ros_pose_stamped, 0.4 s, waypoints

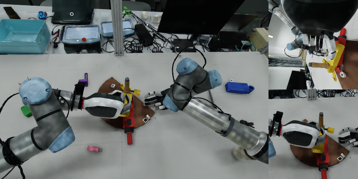R 562 -157 95, 29 96 1, -1 2 -100, 32, tips -29 112 190, -30 159 191, -52 159 185, -19 106 114, -62 116 85. L 517 -13 193, 46 -23 -86, 45 89 0, 73, tips -66 -88 183, -63 -178 187, -84 -159 173, -37 -102 119, -79 -117 77. Camera 186 -29 844, 50 -7 -86, -6 -100 5
right_pose: {position: {x: 0.5617, y: -0.1566, z: 0.0955}, orientation: {x: -0.694, y: 0.108, z: -0.100, w: 0.705}}
right_gripper: {position: 0.0320}
right_thumb: {thumb_x: -0.0295, thumb_y: 0.1121, thumb_z: 0.1899}
right_index: {index_x: -0.0301, index_y: 0.1586, index_z: 0.1913}
right_middle: {middle_x: -0.0515, middle_y: 0.1593, middle_z: 0.1850}
right_ring: {ring_x: -0.0186, ring_y: 0.1060, ring_z: 0.1139}
right_little: {little_x: -0.0622, little_y: 0.1161, little_z: 0.0848}
left_pose: {position: {x: 0.5174, y: -0.0128, z: 0.1927}, orientation: {x: 0.224, y: 0.938, z: -0.061, w: 0.259}}
left_gripper: {position: 0.0732}
left_thumb: {thumb_x: -0.0657, thumb_y: -0.0878, thumb_z: 0.1833}
left_index: {index_x: -0.0634, index_y: -0.1781, index_z: 0.1868}
left_middle: {middle_x: -0.0837, middle_y: -0.1590, middle_z: 0.1729}
left_ring: {ring_x: -0.0370, ring_y: -0.1019, ring_z: 0.1191}
left_little: {little_x: -0.0795, little_y: -0.1170, little_z: 0.0769}

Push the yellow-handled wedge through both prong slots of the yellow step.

right_pose: {position: {x: 0.5764, y: -0.1525, z: 0.0984}, orientation: {x: -0.703, y: 0.054, z: -0.060, w: 0.707}}
right_gripper: {position: 0.0493}
right_thumb: {thumb_x: -0.0294, thumb_y: 0.1083, thumb_z: 0.1922}
right_index: {index_x: -0.0299, index_y: 0.1634, index_z: 0.1933}
right_middle: {middle_x: -0.0515, middle_y: 0.1592, middle_z: 0.1849}
right_ring: {ring_x: -0.0185, ring_y: 0.1061, ring_z: 0.1138}
left_pose: {position: {x: 0.5175, y: -0.0127, z: 0.1926}, orientation: {x: 0.224, y: 0.938, z: -0.061, w: 0.259}}
left_gripper: {position: 0.0800}
left_thumb: {thumb_x: -0.0657, thumb_y: -0.0880, thumb_z: 0.1832}
left_index: {index_x: -0.0635, index_y: -0.1778, index_z: 0.1867}
left_ring: {ring_x: -0.0368, ring_y: -0.1020, ring_z: 0.1189}
